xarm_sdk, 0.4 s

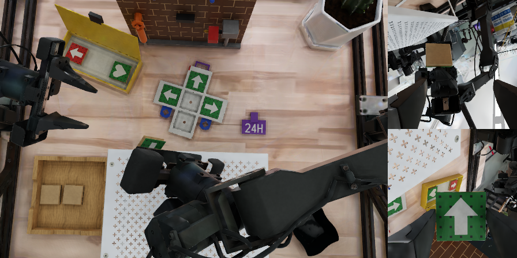R -86 59 232, 45 66 -59, 2 66 75, 45. L -14 171 256, -29 -95 -14, 86 -32 40, 58. Camera -116 -12 742, 14 0 -99, 3 -100 0
right.set_servo_cartesian([-85.6, 59.3, 232.2, 128.3, 16.3, 158.2])
right.set_gripper_position(483)
left.set_servo_cartesian([-14.5, 170.9, 255.7, 109.2, 65.0, 0.4])
left.set_gripper_position(619)

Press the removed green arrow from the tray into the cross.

right.set_servo_cartesian([-11.1, 38.8, 153.8, 159.3, -1.7, 166.2])
right.set_gripper_position(420)
left.set_servo_cartesian([29.4, 214.5, 268.2, 121.4, 60.3, 32.0])
left.set_gripper_position(625)
